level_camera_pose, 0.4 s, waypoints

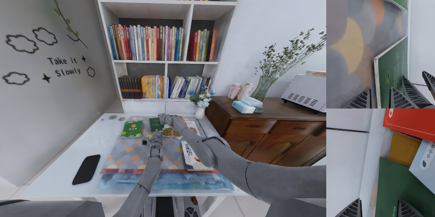R -27 567 794, -33 52 79, 20 85 -48, 49. L -43 586 608, -3 41 91, -1 -91 40, 25. Base. Camera 610, 1 49 87, 100 -2 0
R493642448467552579520585452049 L489647402497541591499409540025 B500500500

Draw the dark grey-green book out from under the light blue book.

R493642448467553578520585451050 L489647403498540592499408540025
